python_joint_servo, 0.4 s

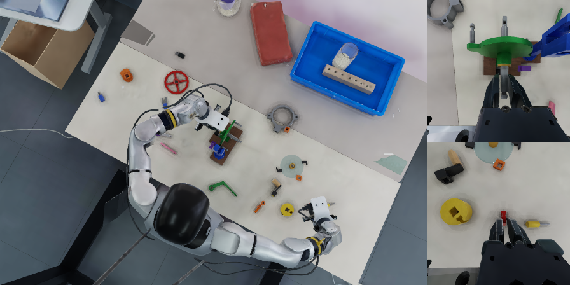R joints -25 -83 73 51 70 -23 58, 208 -380 18, 41 34 -85, 63 -77 0, 7. L joints -82 42 -79 26 -34 19 -64, 327 40 80, -5 -48 -88, -99 13 -2, 12. Camera 49 -72 1468, 16 7 -98, 40 -91 0
right.servo_j([-0.442, -1.442, 1.277, 0.885, 1.217, -0.397, 1.018])
right.gripper.move(0.007)
left.servo_j([-1.432, 0.733, -1.376, 0.454, -0.597, 0.333, -1.113])
left.gripper.move(0.012)

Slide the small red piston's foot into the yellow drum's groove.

right.servo_j([-0.447, -1.432, 1.268, 0.902, 1.229, -0.395, 1.028])
right.gripper.move(0.000)
left.gripper.move(0.000)
